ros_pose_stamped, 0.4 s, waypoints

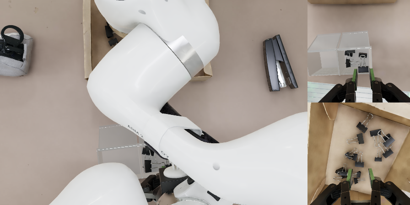R 519 9 56, 0 -3 -100, -94 -35 1, 35. L 250 -53 76, 21 3 -98, 12 -99 0, 30. Camera 362 -8 805, 3 -1 -100, 0 -100 1
right_pose: {position: {x: 0.5190, y: 0.0085, z: 0.0558}, orientation: {x: 0.822, y: -0.569, z: 0.011, w: 0.012}}
right_gripper: {position: 0.0351}
left_pose: {position: {x: 0.2503, y: -0.0533, z: 0.0764}, orientation: {x: -0.993, y: -0.059, z: -0.106, w: 0.006}}
left_gripper: {position: 0.0300}

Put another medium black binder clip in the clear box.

right_pose: {position: {x: 0.5203, y: 0.0103, z: 0.0229}, orientation: {x: 0.822, y: -0.569, z: 0.011, w: 0.010}}
right_gripper: {position: 0.0349}
left_pose: {position: {x: 0.2220, y: -0.0080, z: 0.0835}, orientation: {x: -0.991, y: -0.080, z: -0.103, w: 0.009}}
left_gripper: {position: 0.0353}
